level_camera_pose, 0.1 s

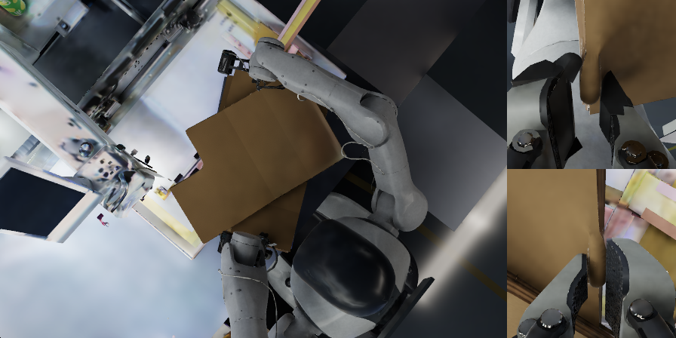R 12 1361 376, -11 98 14, 26 -11 96, 9. L 38 1368 -179, 26 96 -5, 26 -2 97, 9. Camera 1540, 0 100 5, 100 0 0
R503840344489598514526489596009 L510842205526596495526498597009

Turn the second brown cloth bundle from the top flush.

R497844343488598513520490598000 L513845204526597495520499598000
